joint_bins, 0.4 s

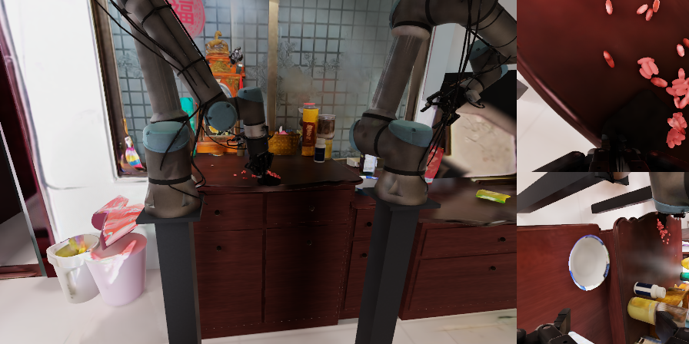R joints 16 -73 91 -63 -70 -70, 322 -667 324, 15 73 -67, 15 65 74, 88. L joints 2 -99 156 -157 -82 53, 180 65 132, 15 -17 -98, 62 -76 22, 9. Camera -715 199 445, 95 -13 -30, -13 -99 1

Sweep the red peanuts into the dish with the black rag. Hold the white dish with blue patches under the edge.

128 128 128 128 128 128 255 132 143 115 128 129 117 0
